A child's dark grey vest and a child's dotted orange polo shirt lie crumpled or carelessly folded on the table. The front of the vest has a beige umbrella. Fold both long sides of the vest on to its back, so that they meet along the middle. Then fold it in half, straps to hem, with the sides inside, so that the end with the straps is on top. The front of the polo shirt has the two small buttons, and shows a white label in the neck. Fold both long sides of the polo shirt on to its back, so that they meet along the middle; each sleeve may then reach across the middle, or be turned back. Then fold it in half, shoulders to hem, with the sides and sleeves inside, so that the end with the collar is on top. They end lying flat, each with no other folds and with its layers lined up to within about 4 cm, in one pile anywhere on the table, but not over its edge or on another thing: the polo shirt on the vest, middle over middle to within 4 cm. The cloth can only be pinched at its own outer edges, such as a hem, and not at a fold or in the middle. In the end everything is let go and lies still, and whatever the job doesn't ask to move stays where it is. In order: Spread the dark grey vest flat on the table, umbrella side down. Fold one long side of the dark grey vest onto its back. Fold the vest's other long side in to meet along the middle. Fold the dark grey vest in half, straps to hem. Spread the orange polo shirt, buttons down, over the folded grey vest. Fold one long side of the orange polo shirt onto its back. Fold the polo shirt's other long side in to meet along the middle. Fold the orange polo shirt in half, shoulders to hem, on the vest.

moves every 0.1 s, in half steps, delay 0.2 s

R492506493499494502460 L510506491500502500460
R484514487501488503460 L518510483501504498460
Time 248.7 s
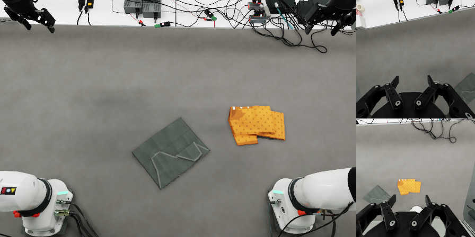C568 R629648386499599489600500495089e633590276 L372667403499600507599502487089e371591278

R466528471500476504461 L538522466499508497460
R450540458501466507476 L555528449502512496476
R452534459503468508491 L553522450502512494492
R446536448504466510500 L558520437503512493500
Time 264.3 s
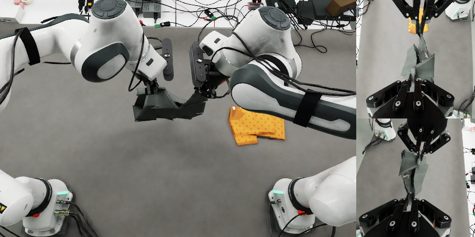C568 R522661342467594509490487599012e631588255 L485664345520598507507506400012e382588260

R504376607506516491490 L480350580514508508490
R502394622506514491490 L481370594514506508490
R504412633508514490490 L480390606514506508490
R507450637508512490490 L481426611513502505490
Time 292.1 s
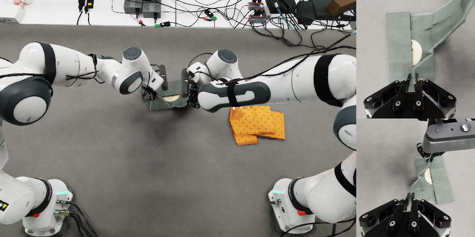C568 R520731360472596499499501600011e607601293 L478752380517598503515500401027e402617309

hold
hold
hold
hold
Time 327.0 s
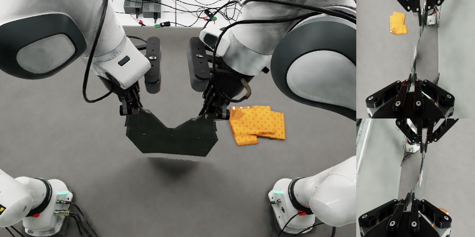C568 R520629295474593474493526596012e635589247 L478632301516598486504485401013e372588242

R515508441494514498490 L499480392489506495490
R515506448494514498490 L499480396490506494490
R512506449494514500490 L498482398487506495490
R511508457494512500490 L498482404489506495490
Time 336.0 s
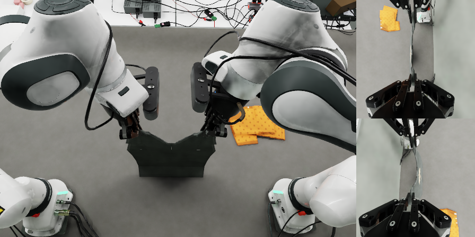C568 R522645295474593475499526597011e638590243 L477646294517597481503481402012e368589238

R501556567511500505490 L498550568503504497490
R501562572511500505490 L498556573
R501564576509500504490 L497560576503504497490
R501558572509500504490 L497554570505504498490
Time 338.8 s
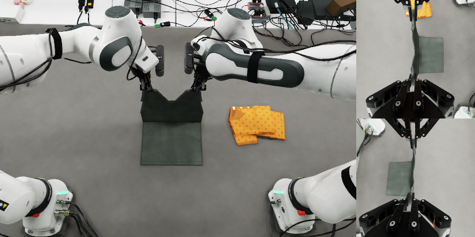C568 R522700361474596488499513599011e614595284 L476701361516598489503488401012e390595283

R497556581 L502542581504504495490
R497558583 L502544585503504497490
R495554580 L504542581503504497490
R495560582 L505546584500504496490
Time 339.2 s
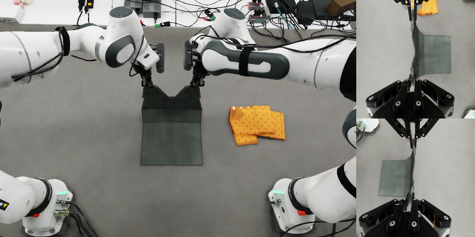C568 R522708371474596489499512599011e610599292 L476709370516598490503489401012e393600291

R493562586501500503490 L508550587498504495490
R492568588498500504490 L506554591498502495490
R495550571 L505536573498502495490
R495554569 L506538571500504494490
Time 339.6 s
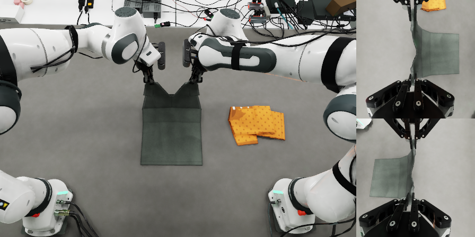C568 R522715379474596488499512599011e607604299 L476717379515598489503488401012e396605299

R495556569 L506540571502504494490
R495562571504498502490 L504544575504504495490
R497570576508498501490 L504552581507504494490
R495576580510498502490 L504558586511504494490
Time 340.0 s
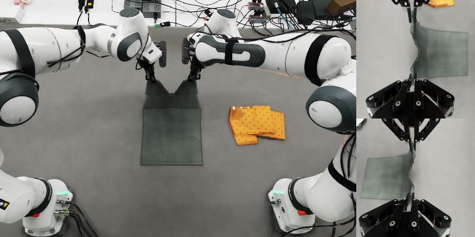C568 R521725389473595487500513599011e604613308 L477727388515598488503487401012e399614308

R497570576512500503490 L504554581511504494490
R496570578514500502490 L505554582515504495490
R497568581516500502490 L505552584517504496490
R495554569516500502490 L505538573515502495490
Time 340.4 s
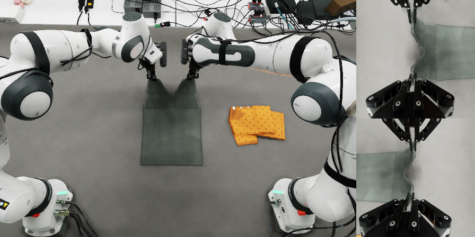C568 R520735398473596491499509600011e601621315 L477737397515598492502491400012e401622314

R496556563514500502490 L505540567513502495490
R496556557513500501490 L505538562510504496490
R497550550510500502490 L505532556510504496490
R497548544508498501490 L505530552509504495490
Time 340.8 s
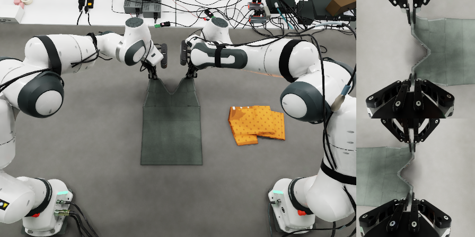C568 R520744406473596496499504600011e599628319 L477746405515599497502496400012e403629318

R499542539508498501490 L503524545507502494490
R499536534506500500490 L503518540506502496490
R500530532506500500490 L502512538504502495490
R499524528506500500490 L501506535504502495490
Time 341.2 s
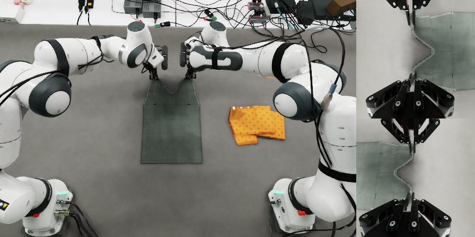C568 R520750409473596497499503600011e597633322 L477752408515599498502498400012e405634320

R500518526506500500490 L500500532504504495490
R501518524506500502490 L499500530504504495490
R501518524506500502490 L499500530504504495490
R501520524506500502490 L499500530504502495490
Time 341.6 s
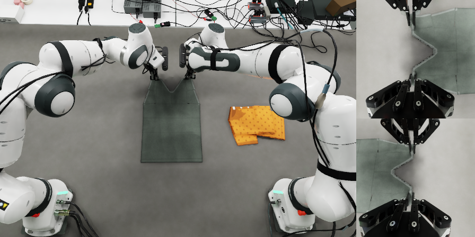C568 R519754411473596497499503600011e596637323 L478756410515599498502498400012e405638322

R502516522 L499498530504502495490
R502512520 L498496527504502495490
R503506519 L495496522
R503504519 L494496519
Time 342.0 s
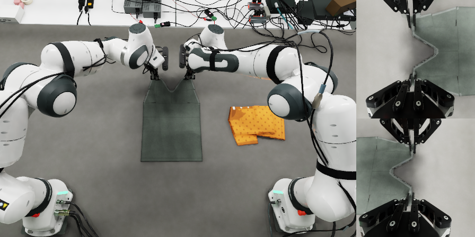C568 R519756412473596497499503600011e596639324 L478757411516599499502498400012e406639323

R503502514 L494496519
R501502509 L494496519
L495496517
L497496512
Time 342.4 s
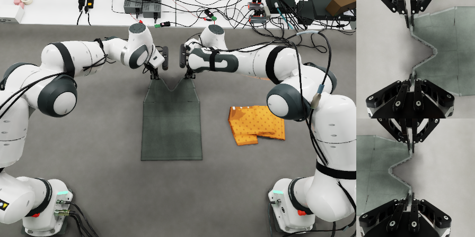C568 R520757414473596499499500600011e596640324 L478757412516599499501499400012e405640323

L500496506
L504496502
L505496498
L508496497
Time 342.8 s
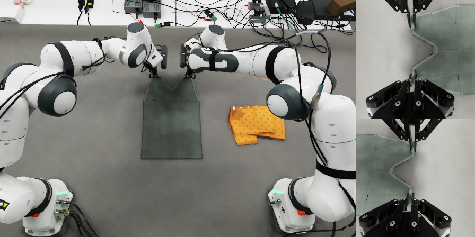C568 R520757414473596500499500600011e596640324 L477757414517599500501500400012e405640323

L506496496
L505496498
L503496499
hold
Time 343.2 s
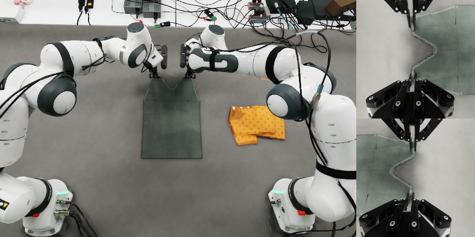C568 R520757414473596500499500600011e596640324 L477757414517599500501500400012e405640323

hold
hold
hold
hold
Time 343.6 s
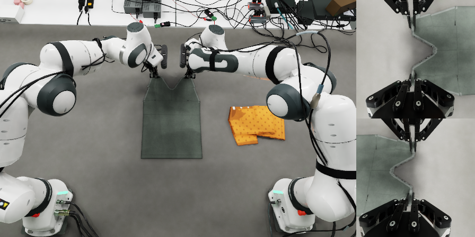C568 R520757414472596499499500600011e596640324 L477756414518598500501500400012e405640323

hold
hold
hold
hold
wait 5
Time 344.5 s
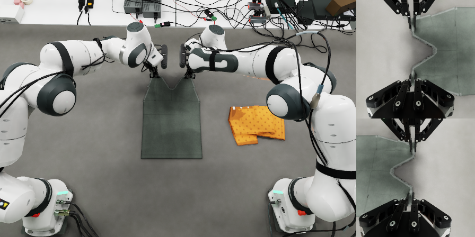C568 R519757414472596499499500600011e596640324 L478756414518598500501500400012e405640323

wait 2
R503498499501500498537 L499500497499500502538
R503498499501500498537 L499498497499500502538
R503494499501500498537 L499496497499500502538
R503492499500500500527 L498492499499500502527
R507472499500500500514 L496474498499500502514
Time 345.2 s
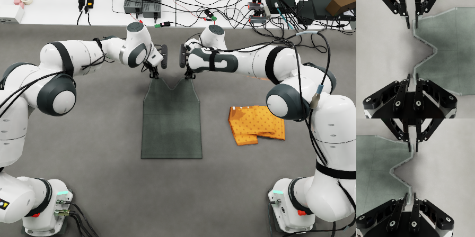C568 R519757414472596499499500600034e596640324 L478756414518598500501500400035e405640323

R511454500 L493456497
R517424494498502499500 L490430492501504503500
R525402486497506497500 L487410484501506503500
R544400462493516495500 L482416465504516506500
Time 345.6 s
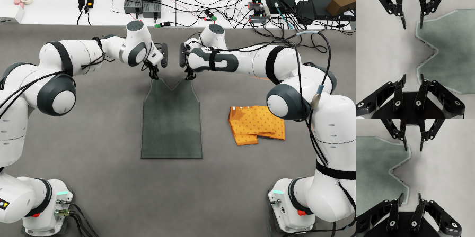C568 R519754415472596501499499600049e596638323 L478753415518598501501500400050e404638323

R562408439490528492500 L477432445506526507500
R561438434489526491500 L473460444505524509500
R569454420487532488500 L470480436507528509500
R575462412487538488500 L468492435513534512500
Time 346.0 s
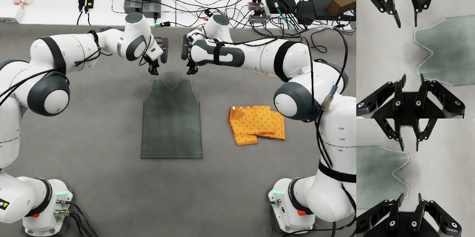C568 R523741414473596502507500600049e598630320 L479742412518598501492503400050e403632320

R567470419489536489500 L471496445513530510500
R573466417489540489500 L470496440515534510500
R575460416489542489500 L467492437515538510500
R567464426493538491500 L469490444515534510500
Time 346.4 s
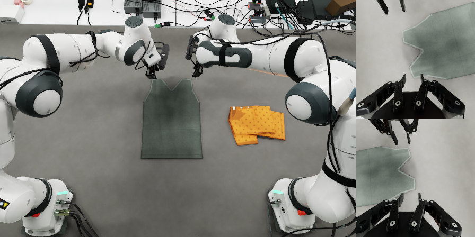C568 R531737406478597500522505597049e601620314 L477742405515599502477506403050e402625316

R569462420493540491500 L468486440516536509500
R573462415493542491500 L467486437518538509500
R564468422493536491500 L470486442516532509500
R569464420493538491500 L469488438516534509500
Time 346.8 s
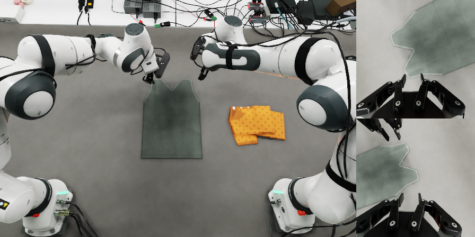C568 R539733399482598500540507591049e603612307 L476742399512599506459510409050e401620313

R573462417496542490500 L468486435516538509500
R565466425496536490500 L471488443514534508500
R572464419498538488500 L471486439515536510500
R577462417499540487500 L469486438515538510500
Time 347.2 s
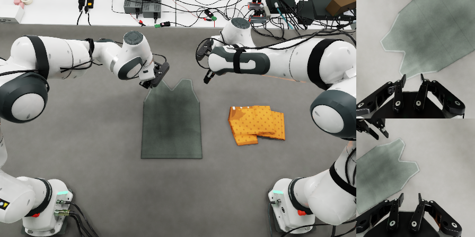C568 R546729391485599499556509582049e606605300 L474742391511599509444514418050e400615309

R571468425499534487500 L472486446513534510500
R575466422499536487500 L473486439513536510500
R580464420500538485500 L472484437514538512500
R572468428502534486500 L475486445514534512500
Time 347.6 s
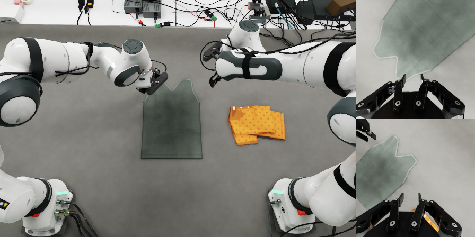C568 R553725383488599499570509570049e610599292 L473742385508599512431514429050e398611306

R577464421500536485500 L475484438514536512500
R580462416499538487500 L476484436514540512500
R572466424499534487500 L476484443513534510500
R576464419499534487500 L474484436514538512500
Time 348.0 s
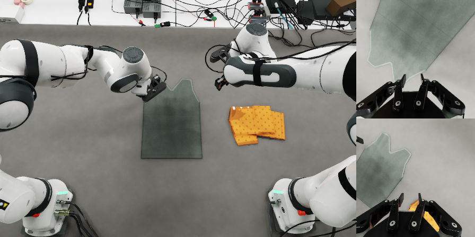C568 R561721376492600500583507556049e616595285 L471742378505599515419513443050e398608302

R580462416500536485500 L474484431514542512500
R569468427499530487500 L473482422516548515500
R558474437500524489500 L473482418517552516500
R542482455502514490500 L471490413517550516500
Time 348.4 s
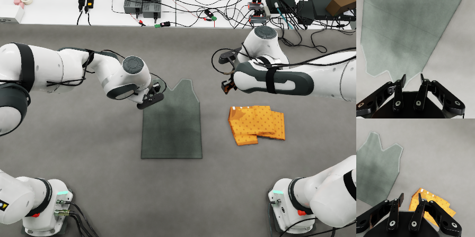C568 R569717368496600499591504541049e621592279 L470742370503598519409510461050e397605298

R533488466502508490500 L471500413516548515500
R528494475502504490500 L473500433511534509500
R524494477501502492500 L475508445510526506500
R524494479501500492500 L476512458509520506500
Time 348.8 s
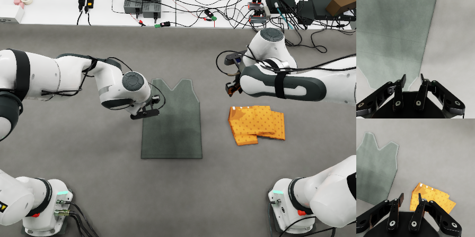C568 R571716365496600499593504536049e625590275 L468743359500597524401504483050e397602293

R524494479501500492500 L477514460507516503500
R520494482503500493500 L481514462507512503500
R514492486 L486512464506510500500
R506494490 L489508469506508500500
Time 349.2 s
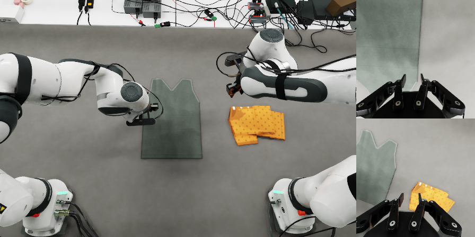C568 R573716363499600499594501535049e626590274 L466746355499597526400501493050e398601292

R502496494 L490506472504506500500
L491508475504504500500
R498502504 L491508475505504498500
R496504505 L491510475505504498500
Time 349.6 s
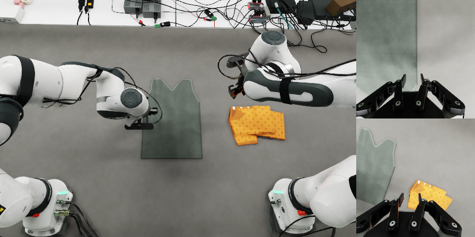C568 R575715362500600500594500535049e627589272 L465748352498596527400499497050e398601291

R496504505 L492510477
R496504505 L493506480
R498504506 L494504483
R498504506 L495502485
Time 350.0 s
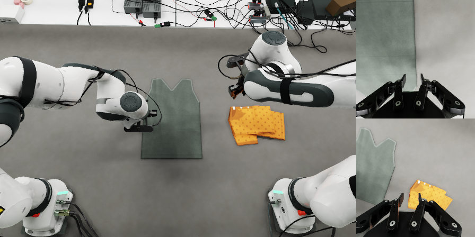C568 R574715362500600500593500536049e627589271 L465749351498596528400498498050e399601291

R498504506 L495502487
R498504506 L495502487
R500504506 L495502487
R500504506 L496498490
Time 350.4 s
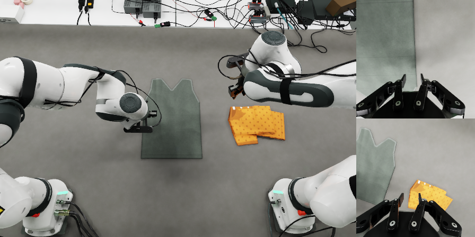C568 R574715361500600500593500536049e627589271 L465750350499596529400499499050e399601291

R500502506 L498496495
R499502508 L498492499
R499500508 L499492502
R500500506 L498492504
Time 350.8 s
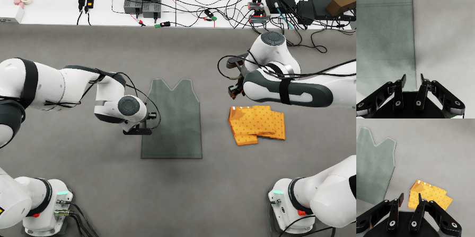C568 R574715362500600500593500536049e627589272 L465751349500596529400500499050e399601291

L497492501
L497494501
L496498498
hold
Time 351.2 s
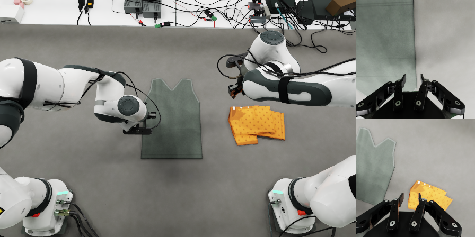C568 R574715362500600500594500535049e627590272 L465749349500596529400501499050e399601290

hold
hold
hold
hold
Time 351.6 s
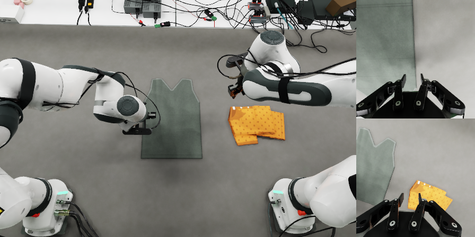C568 R574715362500600500594500535049e627590272 L464749349500596529400500499050e399601290

L497512501
L496520500
L494528498
L497532497
L504530495
L508534497
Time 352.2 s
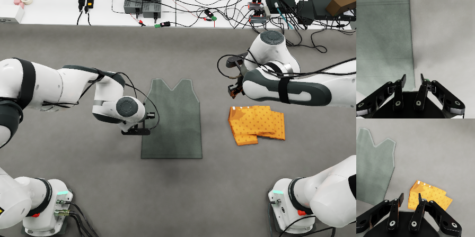C568 R574715362500600500594500535049e627590272 L462750349499595531400499498050e399601290

L512538498
L513542499
L513542499
L515538500
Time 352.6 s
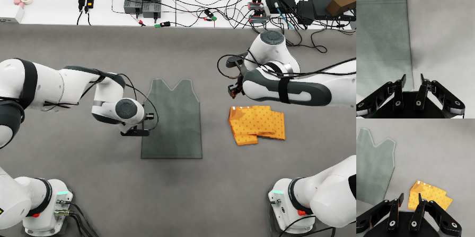C568 R574715362500600500594500535049e627590272 L461752348499595531400499498050e399601290

L518530503
L519526506
L521522506
L520522508496502498460
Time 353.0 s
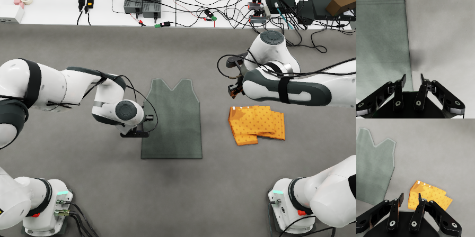C568 R574715362500600500594500535049e627590272 L461754348498595530400499498050e400602291

L520522508496502498460
L517522507496502498460
L514518503498502499467
L508512501498502499483
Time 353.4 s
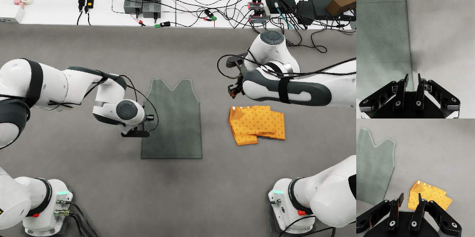C568 R574715362500600500594500535049e627590272 L462755348499595530400500498018e401603292

L502504501500502500490
L500498500500500500491
L500498500500500500491
hold
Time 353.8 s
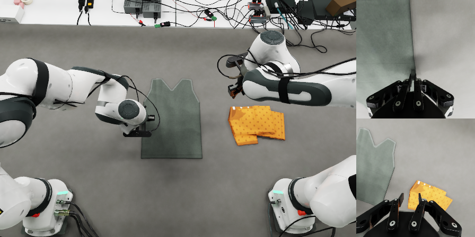C568 R574715362500600500594500535049e627590272 L463757349500596529400500499010e402604294

hold
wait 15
L496498498500500500514
L496498498500500500514
L496498498500500500514
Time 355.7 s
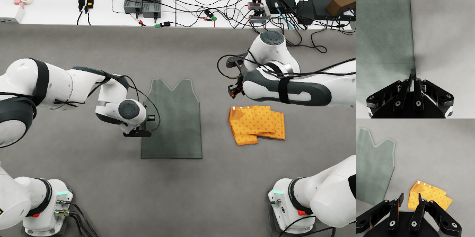C568 R574715362500600500594500535049e627590272 L464757349500596529400500499010e402604294

L497500497500500500506
hold
hold
hold
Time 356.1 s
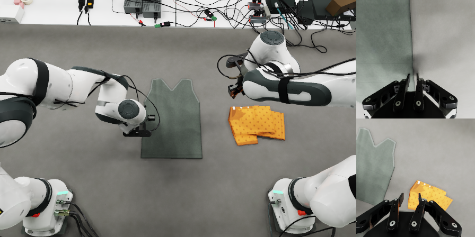C568 R574715362500600500593500536049e627590272 L463757349499596529400500499024e402604294

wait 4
L501504498
L501510498
L501512498
L501512498
L501512498
L501512498500500500476
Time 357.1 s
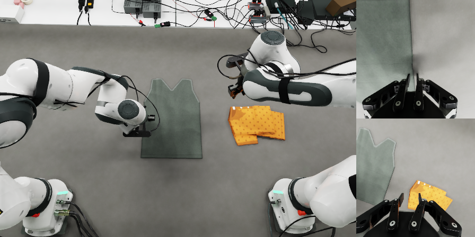C568 R574715362500600500593500536049e627590272 L463757349500596529400500499024e402604294

L501512498500500500476
L501512498500500500477
L496512498499498502489
L497512501499498502489
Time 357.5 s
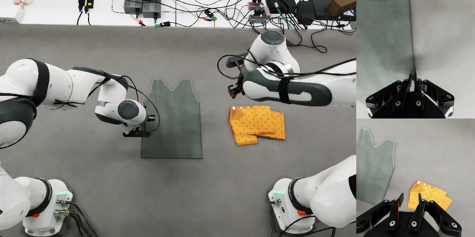C568 R574715362500600500593500536049e627590272 L463757348500596530400500500012e402604293

L497512501499500502489
L497512501
L497512501
L497512501
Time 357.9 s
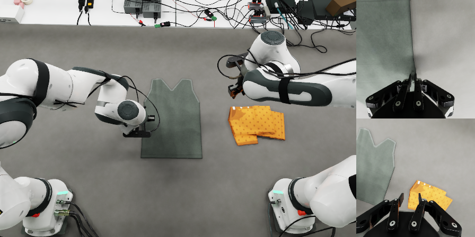C568 R574715362500600500593500536049e627590272 L463757348500595530400501499012e402604293

L497512501
L497512501
L497512501
L497512501
L497512501
L497512501
L497512501
L497512501
L497512501
L497512501
L497512501
L497512501
L497512501
L497512501
L499494502498498504490
L502476501499498508490
L506452500498498516490
L513428501498500525490
L523408503500502532490
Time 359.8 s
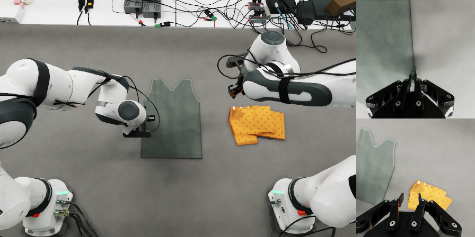C568 R574715362500600500593500536049e627590272 L463757348497596529400498498012e403604293

L534392507501504535490
L546388510503504536490
L555394509501504535490
L566410507498502536490
